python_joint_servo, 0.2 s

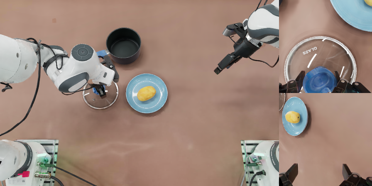R joints 1 -9 17 -146 37 122 -41, 343 -299 183, -29 41 -86, 50 -71 -50, 86. L joints -18 10 -23 -150 11 159 11, 311 229 42, -1 0 -100, -89 -46 1, 60. Camera -47 34 1049, 32 1 -95, 0 -100 -1
right.servo_j([0.016, -0.160, 0.297, -2.541, 0.648, 2.121, -0.723])
right.gripper.move(0.086)
left.servo_j([-0.310, 0.181, -0.403, -2.613, 0.189, 2.772, 0.198])
left.gripper.move(0.060)

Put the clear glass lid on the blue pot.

left.servo_j([-0.291, 0.137, -0.428, -2.621, 0.141, 2.741, 0.237])
left.gripper.move(0.021)
